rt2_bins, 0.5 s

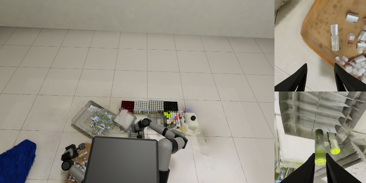R 364 -4 111, 20 10 -98, -28 96 5, 17. L 141 485 123, 29 0 -96, -84 -49 -26, 45. Camera -159 -18 1471, 57 2 -82, 5 -100 2

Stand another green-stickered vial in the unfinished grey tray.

0 127 129 131 131 120 128 222 128 128 128 128 128 128 129
